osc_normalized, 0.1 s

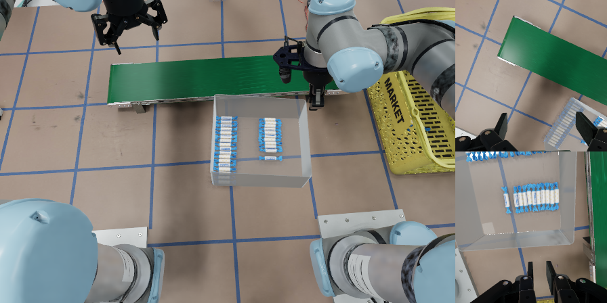R 380 -228 203, -9 -13 -99, 98 -18 -6, 21. L 477 199 342, -1 5 -100, 43 -90 -5, 89. Camera -38 20 897, 39 -2 -92, -6 -100 -1

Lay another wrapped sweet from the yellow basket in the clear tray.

[0.038, -0.175, 0.057, 0.023, -0.009, -0.025, 0.52, 0.000, 0.000, 0.000, 0.000, 0.000, 0.000, -1.00]
